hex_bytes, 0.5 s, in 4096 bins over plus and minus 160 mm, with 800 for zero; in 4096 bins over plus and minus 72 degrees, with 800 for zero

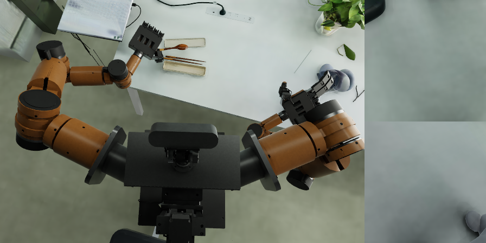R 560 1132 461, 3 62 78, -100 0 4, 150, tips -94 -46 167, -184 -207 115, -160 -231 112, -38 -91 42, -19 -109 35. L -149 1182 703, -3 99 12, -15 -13 98, 0, tips -102 87 134, -90 103 134, -44 74 92, -37 90 42, -19 109 34. Camera 1248, -1 97 24, 100 1 0

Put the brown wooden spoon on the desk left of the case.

80080080080080080000080080080080080080080080080080080080080080080081D7E78187F38067BBFFF800800800800800800800800800800800800800800800
